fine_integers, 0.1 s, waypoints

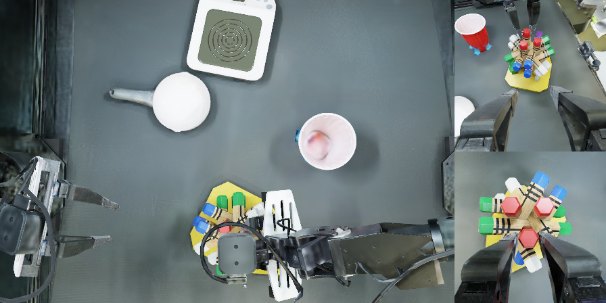R -84 1 158, -3 55 -84, 100 7 1, 22. L -52 200 257, -16 -83 -53, -98 19 0, 35. Camera 7 -5 863, 7 6 -100, 0 -100 -6
-8422,87,15818,-18198,-19494,-5517,2197,-5224,20005,25729,14289,-17266,7893,3513

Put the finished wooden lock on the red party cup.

-8426,189,17631,-18083,-19189,-5868,0,-5211,19995,25761,14333,-17300,7934,3632
